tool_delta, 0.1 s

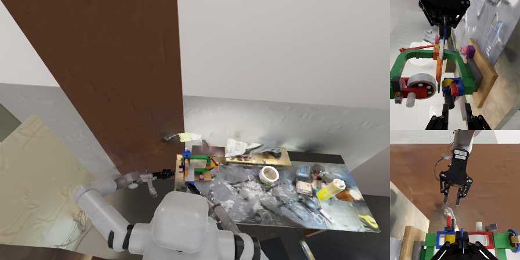R -29 1070 466, -71 1 70, -1 -100 0, 2. L -128 1090 547, 95 17 26, -13 98 -16, 24. Camera 1193, 2 76 65, 100 -2 0

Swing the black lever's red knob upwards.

R500500500500500500498 L501504507507501499501
